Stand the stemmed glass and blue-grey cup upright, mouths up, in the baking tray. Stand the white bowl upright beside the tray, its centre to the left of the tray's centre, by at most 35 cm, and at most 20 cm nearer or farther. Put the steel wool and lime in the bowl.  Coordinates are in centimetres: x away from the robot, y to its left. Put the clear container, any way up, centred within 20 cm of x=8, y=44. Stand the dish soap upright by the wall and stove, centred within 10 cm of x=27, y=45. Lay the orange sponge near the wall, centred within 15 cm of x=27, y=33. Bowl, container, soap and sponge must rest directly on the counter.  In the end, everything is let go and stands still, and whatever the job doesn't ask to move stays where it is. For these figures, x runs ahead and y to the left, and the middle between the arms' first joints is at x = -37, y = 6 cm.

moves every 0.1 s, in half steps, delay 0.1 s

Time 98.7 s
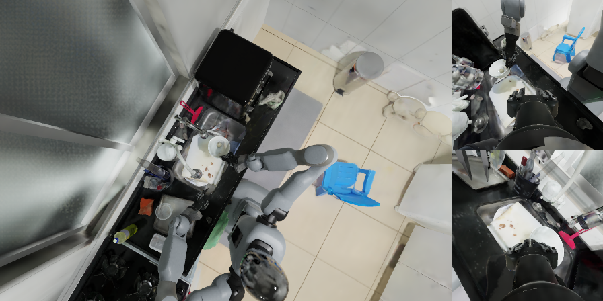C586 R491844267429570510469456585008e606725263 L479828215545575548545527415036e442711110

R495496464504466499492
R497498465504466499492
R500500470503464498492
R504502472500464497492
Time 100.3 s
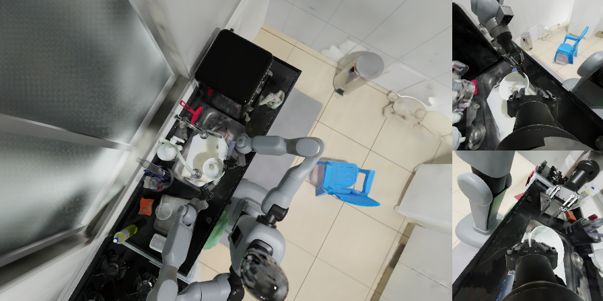C586 R496844240460572443409460513008e600735273 L487834227545575548545527415036e439718123

R500500497498494501492e510532507 L510518520e478538511
Re515528504 L508516517e474544502
L509518518
L512518516
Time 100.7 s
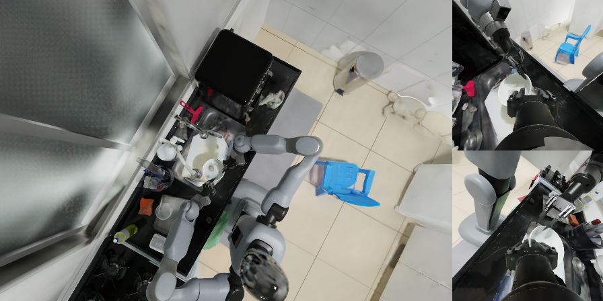C586 R496844240462571441409459509008e601740274 L490839231545575548545527415036e436724127

L506512511
Re510520503 L503510510e482532499
Re511524502 L503510510e479538495
L506508511
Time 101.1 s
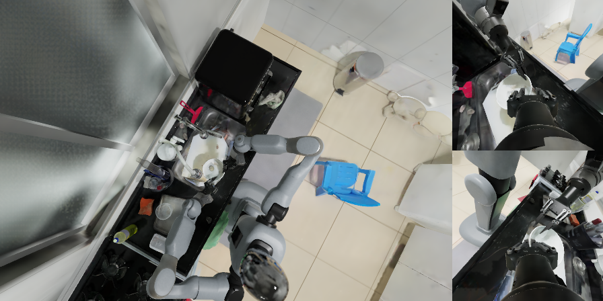C586 R496844240462571441409460509008e602741274 L492842233545575548545527415036e434729129

L506508511
L502506509
L500504507e488526497
Re510522503 L499506508e484532495
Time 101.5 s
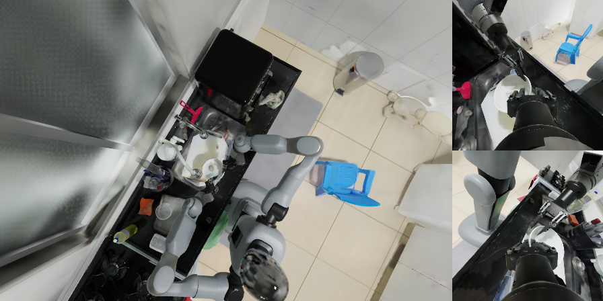C586 R496844240462571441409460510008e602742274 L493843234545575548545527415036e432732130

Re510522503 L502504506502500499464
L499498506500500500464
L498498504500500500476
L495496506501498502493
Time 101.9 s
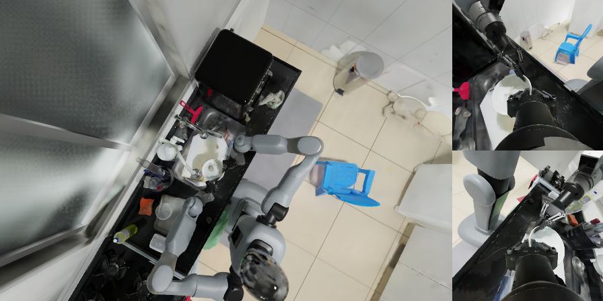C586 R496844240462571441409459510008e604744274 L494844234546575547544526414008e431735129

L495496506501498502493
L495496506503498500493
L494498505
L495498504
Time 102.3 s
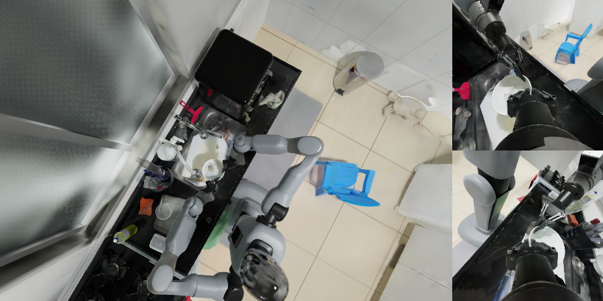C586 R496844240462571441409459510008e604745274 L494844235545575547545527415008e431735129

L495498504
L495498504
L495498504
L497498502
L497498502
L497498502
R502502499499500498523 L497498502
R502502499499500498523 L497498502
R502502499500500500518
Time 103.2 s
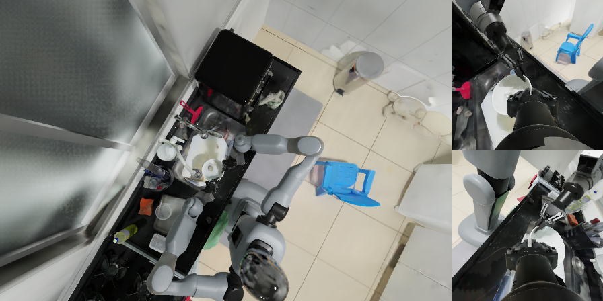C586 R496844240462571441409460510018e604745274 L493844235545575548545527415007e431735129

R497500500500500500505 L504500499
L508502497
L506502498
L505500496
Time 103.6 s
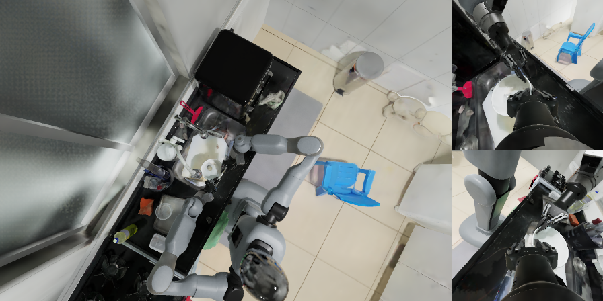C586 R496845239463571440409460510029e604746275 L492844235545575549546528415007e431735129

R501496504 L503500498
R502492506
R506488511 L501500492
R508484514 L497498482e488514477
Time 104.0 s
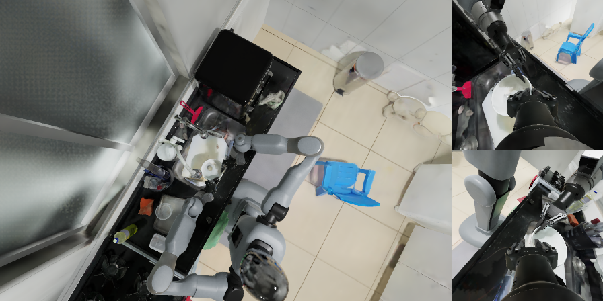C586 R496843240462571440409460510029e604744274 L493844235545575549545528415007e430735128

R512482519 L489496466500498500494e483512458
R512480523e513488488 L488496454
R516484528503502498500e516494488 L487496445499496498494
R516490535506502495500 L480498440498494501493
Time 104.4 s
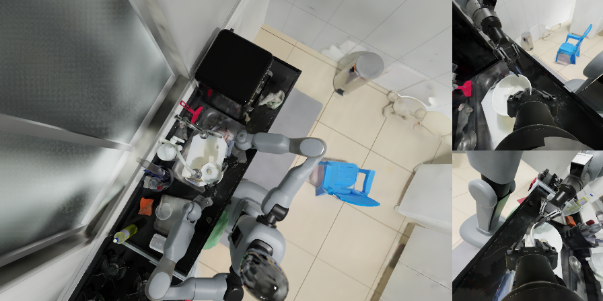C586 R498839243462570440409459510030e605740272 L491842228545574549546528416007e428736120

R515496536505504494500 L479498438498494501493
R510494530505504496500 L490494440
R512504533505504494500e509508498 L485494436502496499493
R511510534507504492500e510520503 L483494430502494499493e500502413
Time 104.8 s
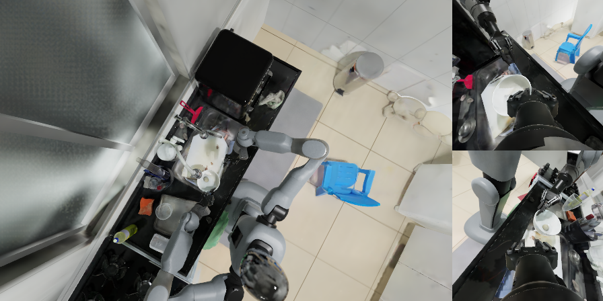C586 R501838250463574444408463511031e606738270 L487841217543575551549528418007e428735107

R503514535507506492500 L484494425
R503510525506504495500 L492496449
R505510526505504496500 L491494452499496498493
R508512531507506492500 L485494436500494500493
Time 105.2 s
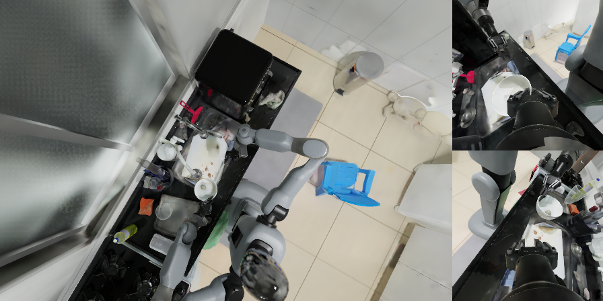C586 R502840255465578448407466512031e607740271 L483840205542574553552528419007e429735091

R510516537508506491500 L484494428500494500493
R506510525505502494500e504518505 L495496449
R506510525505504494500e504520505 L493496450500498497493
R503512530506506495500 L485494436502496499493e532526406
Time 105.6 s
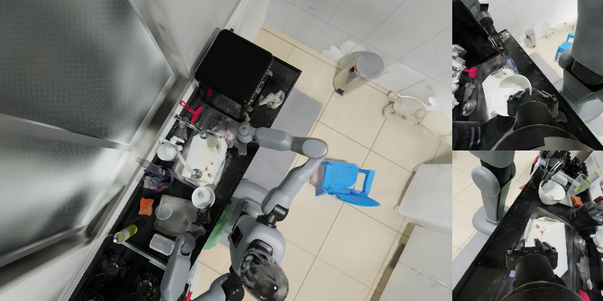C586 R504843261468582452405471514031e607741271 L480838193540574554554528421007e433736075

R507512537508506494500 L480492430500494497493
R506510525505504494500 L493494453
R503512525505502496500 L491494454500496500493
R504518529506502495500 L486492438500496500493
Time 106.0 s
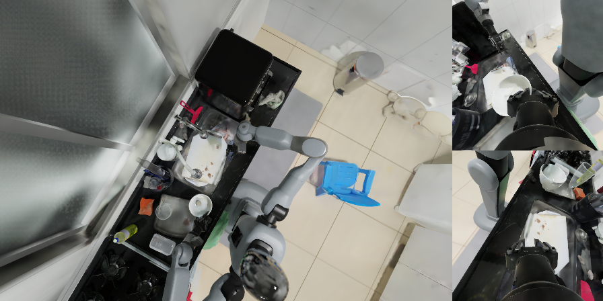C586 R505845267469585457405474516031e607742272 L476837181539573556557528423007e440742058

R507520532506504495500 L484492432502494499493
R502512523 L489494456
R502514523504502499500 L492494456500496497493
R503520528506502498500 L486492441500496497493
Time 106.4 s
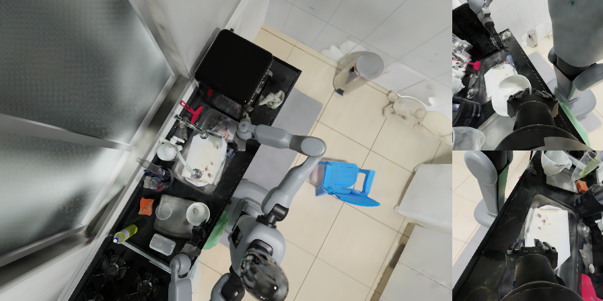C586 R506849273470587461405475517031e606744273 L473836169538573557559529425007e453755040

R504524529508502497500 L484490438503494498493
R503516520 L490492460503494498493
R503514520504502499500 L489490461502494499493
R504520529506502498500 L484492442501494502493e590588483
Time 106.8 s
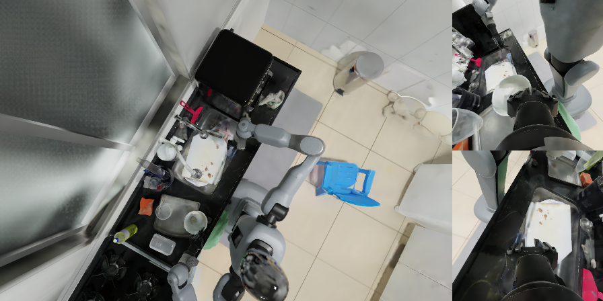C586 R507853278471589465404476517031e606747274 L470834157536573558562528427007e471783028

R505524531506502498500 L481492437502490499493
R503516520 L488494457502494499493
R502514519504502499500 L487500462502490499493
R502516523 L486506451500484500493e581508485
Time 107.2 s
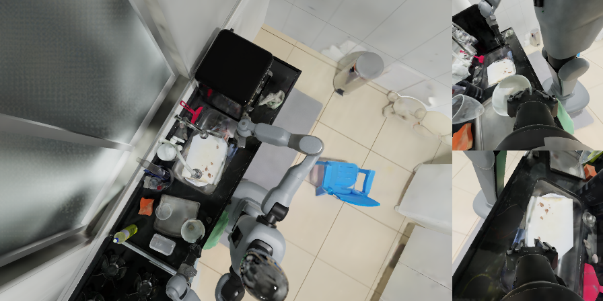C586 R508856283472591469404476517031e606750275 L466833147533572561565529430007e488797026

R503520528506502498500 L481508442498476501493e607500483
R505522531506502498500 L484510435498472501493
R504516522504502499500 L490508450500478500493
R505518524506502498500 L489508451501478502493e586480496
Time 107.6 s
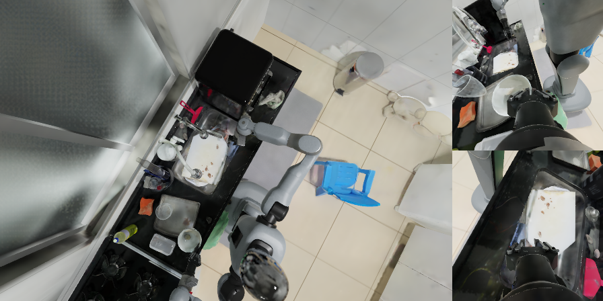C586 R508860288472592473404476517031e606753275 L462835134522573565576529442007e508800024

R504522529506502498500 L486510441500476503493e599462496
R504518522 L489512448497480500493
R503516520503502498495 L488510457498480501493
R503516525506502498495 L486510451498478501493e572462504
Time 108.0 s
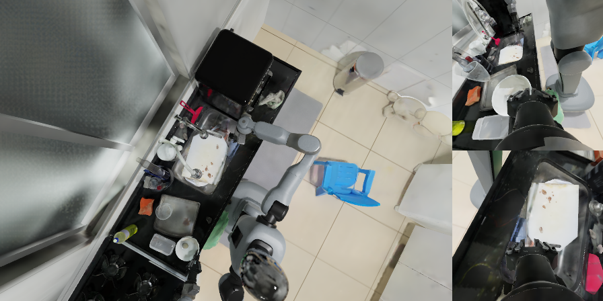C586 R509864293473593476404477518030e606758276 L459837124510573567583530454007e525797025

R501518524504502499500 L488518454500482500493e560444497
R503518525504502499500 L490528460499486498493
R502512513 L495520476499492498493
R503510510502500499500e491484504 L499520488e506450491
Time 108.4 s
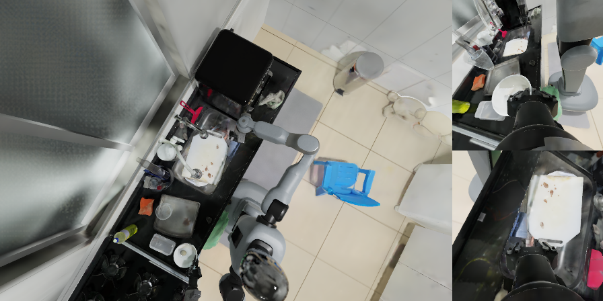C586 R510867298474594479404477518026e607763276 L457840115502574567588531464007e536790025

R502508513504500499500e486478505 L497526492e498438484
R505508514 L502528489
R504508509 L500520493
R503506508 L500516497e498472494
